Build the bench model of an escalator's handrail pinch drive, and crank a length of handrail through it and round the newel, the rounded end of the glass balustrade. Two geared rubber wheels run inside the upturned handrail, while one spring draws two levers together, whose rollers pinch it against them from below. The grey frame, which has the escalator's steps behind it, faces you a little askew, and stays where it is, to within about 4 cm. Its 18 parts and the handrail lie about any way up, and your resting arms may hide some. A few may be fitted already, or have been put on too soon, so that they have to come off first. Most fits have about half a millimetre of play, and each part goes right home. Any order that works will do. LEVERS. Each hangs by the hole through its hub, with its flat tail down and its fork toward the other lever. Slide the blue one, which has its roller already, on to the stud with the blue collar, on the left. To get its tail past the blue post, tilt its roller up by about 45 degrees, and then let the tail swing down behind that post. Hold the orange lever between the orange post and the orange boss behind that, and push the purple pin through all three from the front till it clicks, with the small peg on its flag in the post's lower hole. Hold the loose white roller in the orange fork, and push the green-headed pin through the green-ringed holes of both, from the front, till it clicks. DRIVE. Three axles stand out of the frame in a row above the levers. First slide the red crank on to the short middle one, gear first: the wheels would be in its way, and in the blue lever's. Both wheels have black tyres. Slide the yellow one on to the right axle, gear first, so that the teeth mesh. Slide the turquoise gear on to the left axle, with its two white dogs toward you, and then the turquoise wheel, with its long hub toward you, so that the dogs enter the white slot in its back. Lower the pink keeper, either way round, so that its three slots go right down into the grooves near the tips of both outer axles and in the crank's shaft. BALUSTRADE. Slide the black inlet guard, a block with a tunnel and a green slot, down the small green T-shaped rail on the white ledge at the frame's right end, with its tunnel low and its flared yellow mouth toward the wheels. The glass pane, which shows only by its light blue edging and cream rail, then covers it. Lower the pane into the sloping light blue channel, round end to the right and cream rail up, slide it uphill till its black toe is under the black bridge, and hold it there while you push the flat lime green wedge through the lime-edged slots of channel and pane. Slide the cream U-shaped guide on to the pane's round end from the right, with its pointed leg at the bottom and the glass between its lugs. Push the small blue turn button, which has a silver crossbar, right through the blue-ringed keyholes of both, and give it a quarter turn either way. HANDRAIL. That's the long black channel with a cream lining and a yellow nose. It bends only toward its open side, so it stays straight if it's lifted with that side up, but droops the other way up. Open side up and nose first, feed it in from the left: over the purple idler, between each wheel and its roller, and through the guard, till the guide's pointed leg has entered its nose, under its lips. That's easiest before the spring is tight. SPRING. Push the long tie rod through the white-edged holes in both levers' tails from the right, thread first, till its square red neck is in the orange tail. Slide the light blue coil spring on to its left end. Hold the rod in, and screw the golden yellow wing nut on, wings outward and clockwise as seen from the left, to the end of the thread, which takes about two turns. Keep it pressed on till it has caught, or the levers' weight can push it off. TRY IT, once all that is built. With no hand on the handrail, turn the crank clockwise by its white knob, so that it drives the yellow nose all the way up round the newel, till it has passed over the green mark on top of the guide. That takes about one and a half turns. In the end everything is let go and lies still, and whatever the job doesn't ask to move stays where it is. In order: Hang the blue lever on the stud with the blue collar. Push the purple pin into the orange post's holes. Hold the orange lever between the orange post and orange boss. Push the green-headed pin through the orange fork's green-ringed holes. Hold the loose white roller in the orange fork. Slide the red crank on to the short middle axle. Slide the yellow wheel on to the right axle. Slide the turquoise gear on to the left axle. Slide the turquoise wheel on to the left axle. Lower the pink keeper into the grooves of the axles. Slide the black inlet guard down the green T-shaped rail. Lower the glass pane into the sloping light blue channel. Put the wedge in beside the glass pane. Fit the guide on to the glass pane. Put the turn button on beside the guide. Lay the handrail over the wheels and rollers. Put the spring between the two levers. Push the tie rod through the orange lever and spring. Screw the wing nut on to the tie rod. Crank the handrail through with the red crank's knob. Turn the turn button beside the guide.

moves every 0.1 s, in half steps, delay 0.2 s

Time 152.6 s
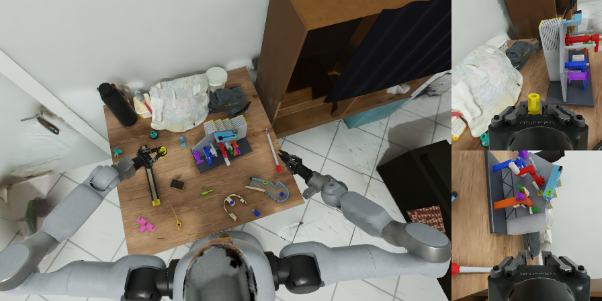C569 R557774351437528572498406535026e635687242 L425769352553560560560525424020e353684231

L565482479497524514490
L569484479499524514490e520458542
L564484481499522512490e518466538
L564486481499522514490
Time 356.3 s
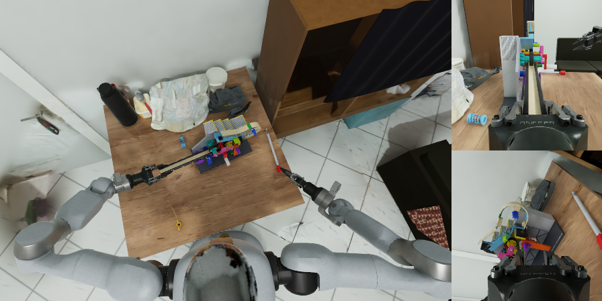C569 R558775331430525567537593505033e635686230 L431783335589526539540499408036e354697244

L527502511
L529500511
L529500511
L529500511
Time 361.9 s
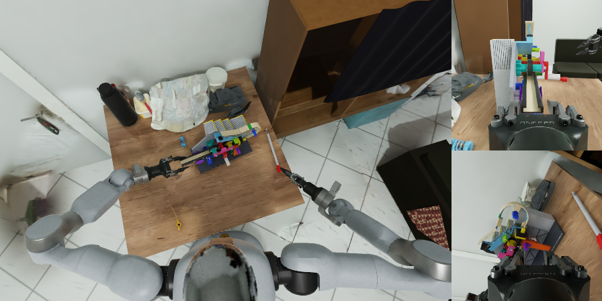C569 R558775331430525567537593505033e635686230 L448782341589526537539498408050e355704248

L436496501486484501493e489498451
L449500503490486501494e492500461
L474500517488482499500
L483510530480474500500
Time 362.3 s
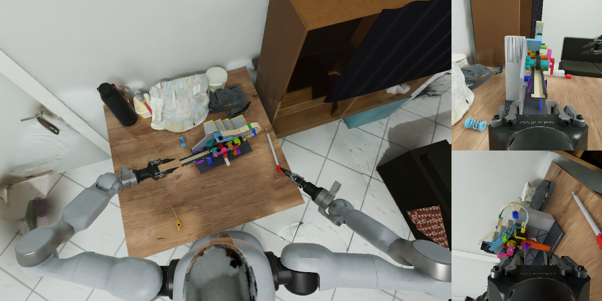C569 R558775331430525567537593505033e635686230 L435781340586529543547493412043e353702239

L484514535476470501500
L492512535476470501500
L498510536476470501500
L500510536478472502500
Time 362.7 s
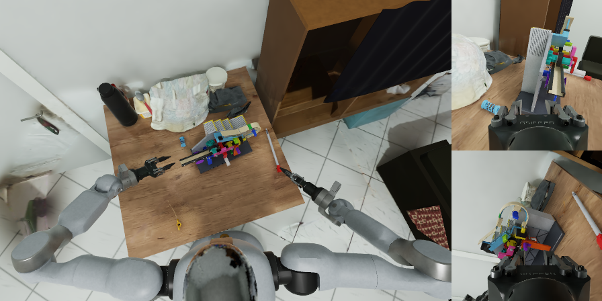C569 R558775331430525567537593505033e635686230 L431784346577537553562481424043e352702237

L504512535478472502500
L506514535477470504500
L511512533477470504500
L513512532477472504500
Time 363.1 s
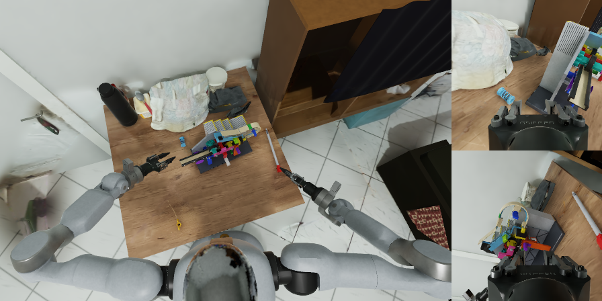C569 R558775331430525567537593505033e635686230 L430788354562548561578471444043e353701238

L515512530479472506500
L513512530479472506500e508516535
L515514526477472506500e510520539
L513516526477470506500
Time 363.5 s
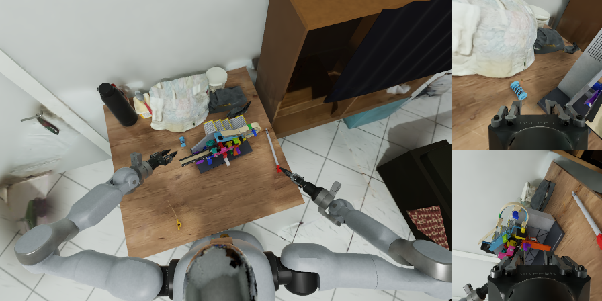C569 R558775331430525567537593505033e635686230 L430792362544563564590467471043e354702245

L518516524479470506500
L516516522479470506500
L516516522479472506500
L512516523479472508500
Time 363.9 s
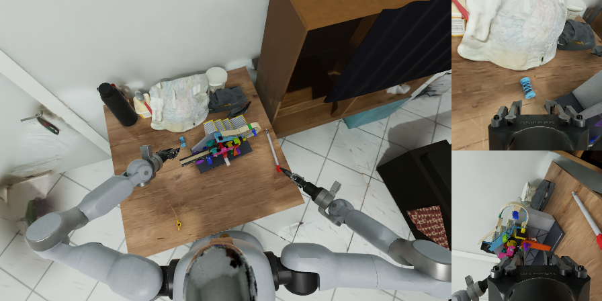C569 R558775331430525567537593505033e635686230 L432797366526575561595468498043e358705255

L506508517487482505500
L507506513496490502500
L499516506496490504500
L508518503494494501500
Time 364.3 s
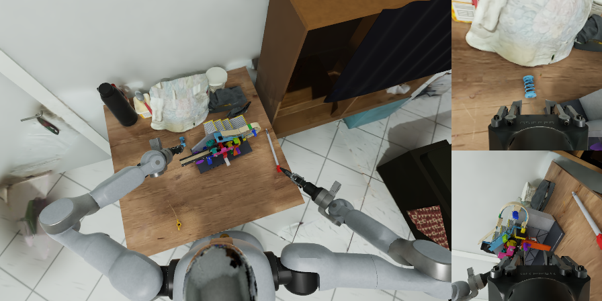C569 R558775331430525567537593505033e635686230 L434799369516581556595472514043e362707265

L506514505494494501500
L499512506496494502500e509516511
L506510505498494502500e509518511
L502512502496494502500
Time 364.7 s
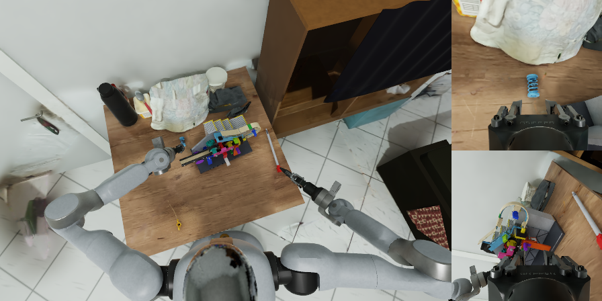C569 R558775331430525567537593505033e635686230 L435803370512584553595474519043e364708269

L508510503496496500500
L502506504
L500504502
hold
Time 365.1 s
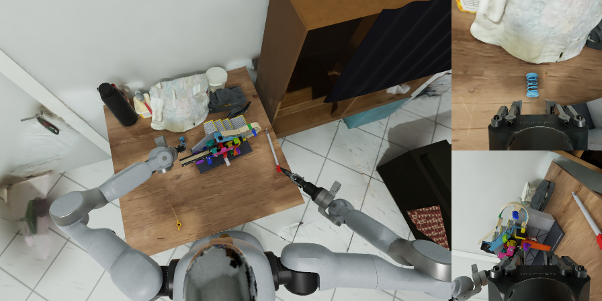C569 R558775331430525567537593505033e635686230 L436805370510585552594475523043e366710271

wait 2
L503516508
L504528517502498498500
L500532518
L497522508502498498500
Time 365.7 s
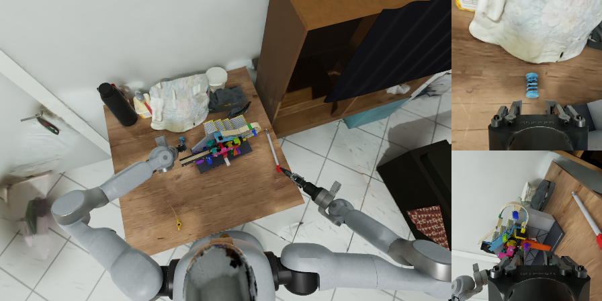C569 R558775331430525567537593505033e635686230 L437806372510585552594475523043e367711272

L497516508
L499516508
L499518510
L499514508
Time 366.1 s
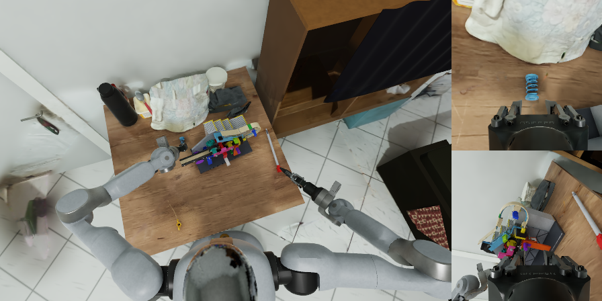C569 R558775331430525567537593505033e635686230 L437810374511584554593473524043e368713274

L497514506
L498508504
L500510502
L500510504
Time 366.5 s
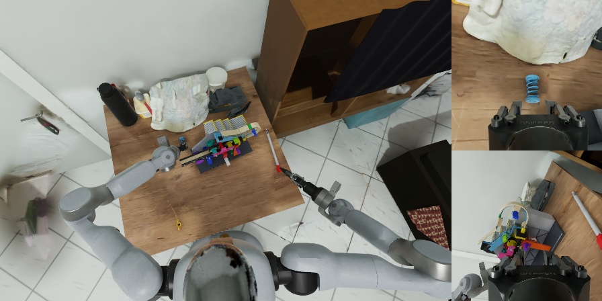C569 R558775331430525567537593505033e635686230 L437813376511584554593473524043e369714275

L500510504
L498506502500500502460
L498504500500500502460
L498504498500500500469
